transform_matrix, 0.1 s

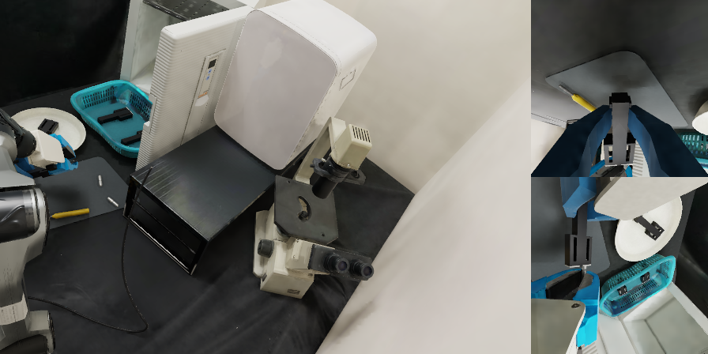R 314 40 102, 58 21 -79, 31 84 45, 6. L 235 91 50, 38 -56 -73, 68 71 -19, 15. Camera -108 -560 879, 71 23 -67, 57 -75 35
right matrix: -0.753 0.306 0.583 0.314 0.502 0.839 0.208 0.040 -0.426 0.449 -0.785 0.102; gripper: 0.006
left matrix: -0.628 0.677 0.384 0.235 0.424 0.711 -0.561 0.091 -0.652 -0.190 -0.734 0.050; gripper: 0.015

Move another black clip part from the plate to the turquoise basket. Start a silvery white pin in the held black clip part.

right matrix: -0.759 0.304 0.576 0.310 0.496 0.843 0.207 0.042 -0.423 0.443 -0.791 0.100; gripper: 0.002
left matrix: -0.624 0.684 0.378 0.235 0.430 0.705 -0.564 0.090 -0.652 -0.190 -0.734 0.050; gripper: 0.010
